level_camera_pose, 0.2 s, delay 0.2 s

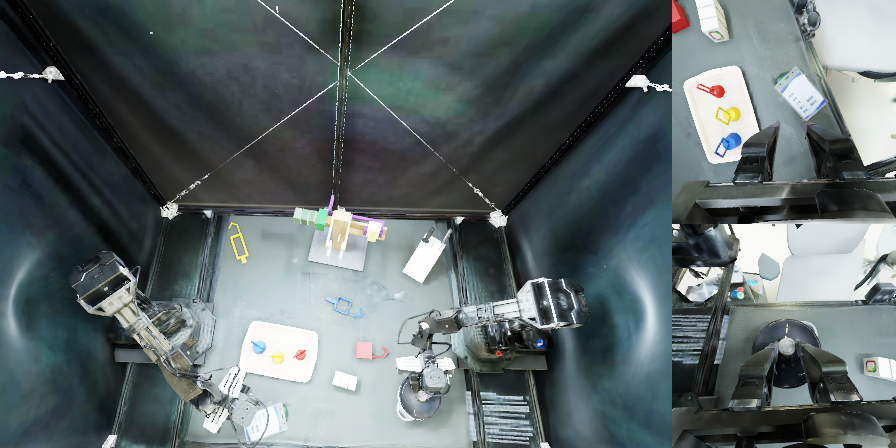R 270 1132 31, 0 63 -77, -100 1 0, 24. L -207 1133 12, 41 90 -14, -39 3 -92, 31. Camera 1227, 3 90 44, 100 -3 0
R567783258500563423400501500024 L448783253541590486461503408031

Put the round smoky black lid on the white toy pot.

R568785257501563423400501500017 L453790247550585483462504408019
